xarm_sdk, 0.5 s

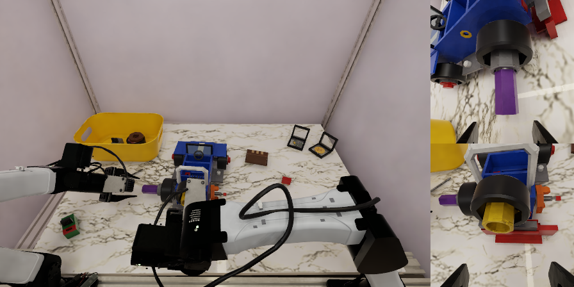R 130 54 162, 78 13 -61, 4 -99 -16, 71. L 273 260 87, 35 -73 -59, -82 6 -56, 52. Camera -161 -1 647, 76 0 -65, 0 -100 1
right.set_servo_cartesian([129.7, 54.3, 161.7, -165.4, -50.8, -9.2])
right.set_gripper_position(640)
left.set_servo_cartesian([273.4, 259.7, 87.5, -136.3, -35.4, -123.4])
left.set_gripper_position(467)

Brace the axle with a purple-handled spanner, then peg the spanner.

right.set_servo_cartesian([141.7, 33.7, 159.3, -176.1, -54.4, -1.3])
right.set_gripper_position(641)
left.set_servo_cartesian([271.6, 257.6, 85.6, -136.3, -36.2, -124.2])
left.set_gripper_position(468)
